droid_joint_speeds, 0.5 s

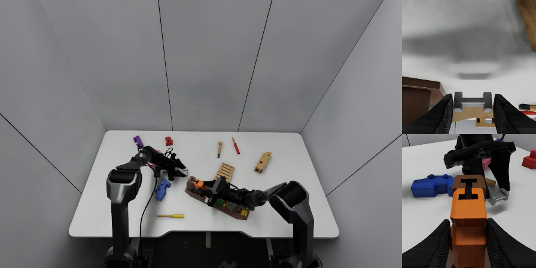R joints 34 120 -43 -34 -56 9, 315 30 84, 42 86 -30, 90 -44 0, 30. L joints -1 129 -84 -54 60 -59, 416 128 38, 0 -71 -71, 100 0 0, 36. Camera -101 59 970, 63 -2 -77, 0 -100 2

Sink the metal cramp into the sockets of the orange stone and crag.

[0.00, 0.00, 0.00, 0.00, 0.00, 0.00, 1.00, 0.00, 0.00, 0.00, 0.00, 0.00, 0.00, 1.00]
